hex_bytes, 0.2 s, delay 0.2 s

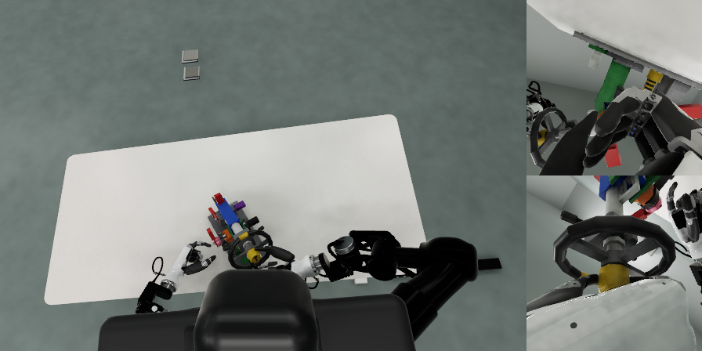R -42 978 207, -82 9 57, -41 59 -69, 30, tips -36 119 222, -30 166 204, -40 120 159, -60 125 150, -80 130 142. L -183 1145 255, 90 5 44, -42 38 82, 42, tips 36 115 225, 30 174 207, 41 123 159, 61 128 151, 82 135 145. Camera 1224, -1 91 41, 100 2 0

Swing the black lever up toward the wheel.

800800800800800800FFF8008008008008008008008008008008008008008008007F680689380080080086F800800800800800800800800800800800800800800800
